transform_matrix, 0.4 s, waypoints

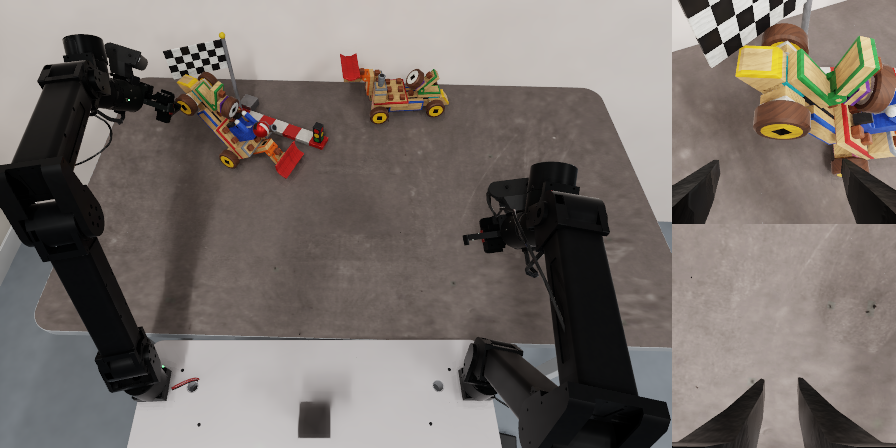R 233 -334 174, 42 5 -91, 14 -99 1, 19. L 546 338 210, 64 -30 -70, -42 -91 1, 72. Camera -142 -32 836, 52 -1 -86, 0 -100 1
right matrix: 0.898 0.138 0.419 0.233 0.130 -0.990 0.049 -0.334 0.421 0.010 -0.907 0.174; gripper: 0.019
left matrix: 0.643 -0.418 0.642 0.546 -0.288 -0.909 -0.303 0.338 0.710 0.010 -0.704 0.210; gripper: 0.072

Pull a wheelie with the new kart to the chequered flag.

done
